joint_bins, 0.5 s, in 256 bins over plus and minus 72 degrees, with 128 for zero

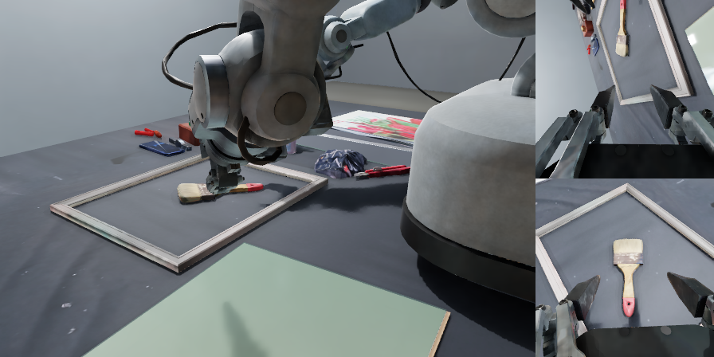R joints -28 68 -53 82 47 -25 12, 434 135 124, 40 56 -72, 82 -58 1, 88. L joints 89 -9 22 -83 36 -5 -48, 257 419 168, 72 -45 -53, -45 28 -85, 44. Camera -171 845 383, 56 -75 -36, -80 -60 0

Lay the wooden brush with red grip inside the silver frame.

127 122 129 137 129 125 130 222 128 128 128 128 128 128 128 113
